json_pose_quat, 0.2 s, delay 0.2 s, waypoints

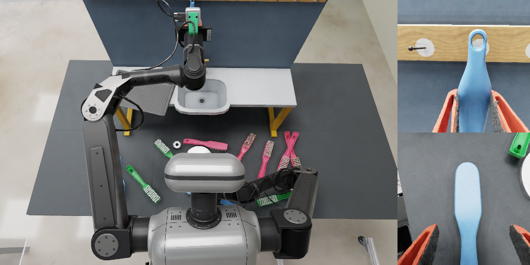R 179 -33 91, 19 57 -80, 95 -32 0, 64. L 636 26 614, 100 1 -2, 1 -100 1, 26. Camera -17 24 1172, 41 -2 -91, -2 -100 1
{"right": {"position": [0.179, -0.033, 0.091], "rotation": [0.186, -0.769, -0.555, -0.258], "gripper": 0.064}, "left": {"position": [0.636, 0.026, 0.614], "rotation": [0.000, -0.713, -0.004, -0.701], "gripper": 0.026}}

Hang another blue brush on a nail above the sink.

{"right": {"position": [0.178, -0.033, 0.091], "rotation": [0.185, -0.769, -0.554, -0.258], "gripper": 0.065}, "left": {"position": [0.637, 0.024, 0.610], "rotation": [-0.002, -0.715, 0.000, -0.700], "gripper": 0.000}}
